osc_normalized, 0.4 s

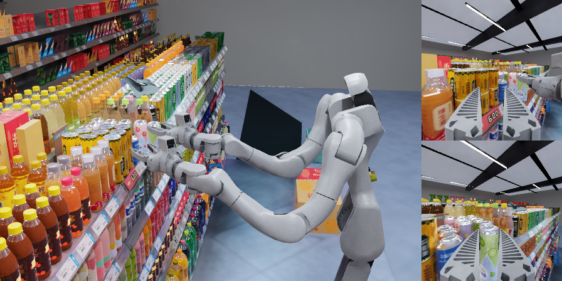R 618 -164 133, 83 -55 -1, -55 -83 0, 53. L 600 73 124, 76 -65 0, -65 -76 0, 65. Base. Camera 54 1575 733, 17 -92 -34, -98 -18 0

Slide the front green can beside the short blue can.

[0.023, 0.072, 0.002, 0.000, 0.000, 0.000, 0.24, -0.001, 0.054, -0.003, 0.000, 0.000, 0.000, -0.11, 0.000, 0.000, 0.000]
